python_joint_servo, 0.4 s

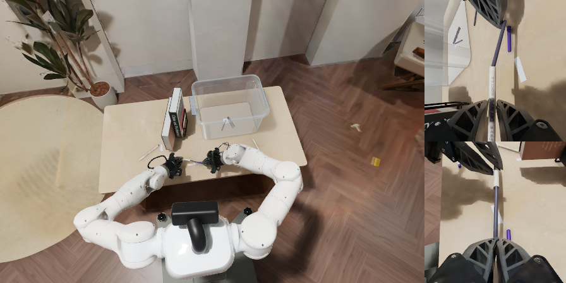R joints -15 -50 -22 -79 61 4 27, 457 -21 44, 15 71 -68, 98 -22 -1, 4. L joints 55 -34 -23 -104 16 13 -16, 477 104 63, 63 -48 -61, -63 14 -76, 9. Camera -114 -45 1360, 47 -2 -88, -6 -100 0
right.servo_j([-0.258, -0.880, -0.387, -1.384, 1.067, 0.062, 0.480])
right.gripper.move(0.004)
left.servo_j([0.964, -0.587, -0.396, -1.808, 0.284, 0.225, -0.279])
left.gripper.move(0.009)

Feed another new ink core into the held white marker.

right.servo_j([-0.123, -0.931, -0.405, -1.463, 1.081, 0.355, 0.461])
right.gripper.move(0.000)
left.servo_j([0.964, -0.587, -0.396, -1.808, 0.284, 0.225, -0.278])
left.gripper.move(0.000)
